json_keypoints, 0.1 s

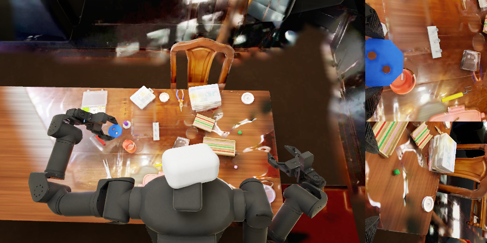R 269 -445 232, 75 31 -58, 38 -93 -1, 92. L 365 387 186, -3 -49 -87, -99 11 -3, 72. Camera -5 8 1345, 35 1 -94, 2 -100 -1
{"right": {"points": [179.1, -482.8, 301.5, 248.1, -393.2, 232.5, 290.4, -497.3, 231.1]}, "left": {"points": [368.4, 445.8, 290.1, 319.4, 391.6, 184.4, 410.6, 381.5, 187.2]}}

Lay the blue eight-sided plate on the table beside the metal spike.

{"left": {"points": [370.5, 460.8, 224.1, 359.8, 396.2, 120.4, 410.4, 404.3, 122.7]}}
